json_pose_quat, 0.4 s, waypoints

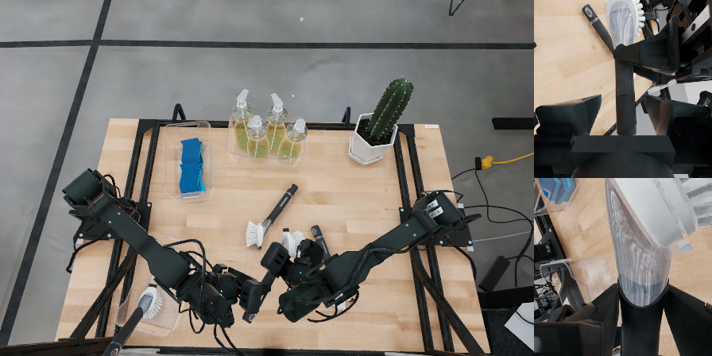R -160 1 183, 33 57 -75, -38 -65 -66, 28. L -205 39 192, 11 -80 -58, -35 -58 73, 57. Camera -291 27 1039, 40 0 -92, 2 -100 1
{"right": {"position": [-0.160, 0.001, 0.183], "rotation": [0.342, -0.903, 0.245, -0.090], "gripper": 0.028}, "left": {"position": [-0.205, 0.039, 0.192], "rotation": [0.437, 0.880, -0.136, 0.128], "gripper": 0.057}}

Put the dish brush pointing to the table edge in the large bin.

{"right": {"position": [-0.160, 0.002, 0.183], "rotation": [0.343, -0.901, 0.250, -0.093], "gripper": 0.000}, "left": {"position": [-0.203, 0.024, 0.183], "rotation": [0.440, 0.879, -0.134, 0.126], "gripper": 0.058}}
